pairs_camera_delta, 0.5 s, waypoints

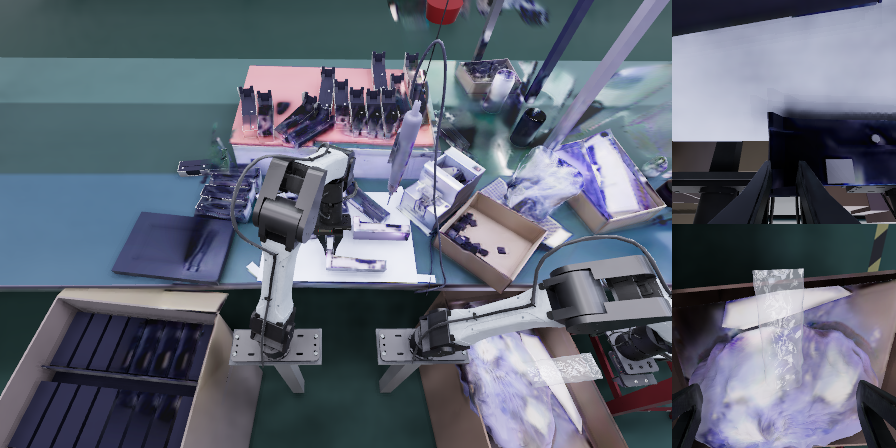R 635 308 804, 11 53 84, 9 84 -54, 97. L -16 66 888, -2 88 47, 100 2 1, 17. Camera 843, 1 -54 -84

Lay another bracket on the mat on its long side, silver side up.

R: position x=+0 y=+0 z=+0 rotation rx=+0.1 ry=+0.0 rz=-0.2 grip=+1 | L: position x=+5 y=+0 z=-3 rotation rx=-0.7 ry=-0.4 rz=-0.9 grip=-14
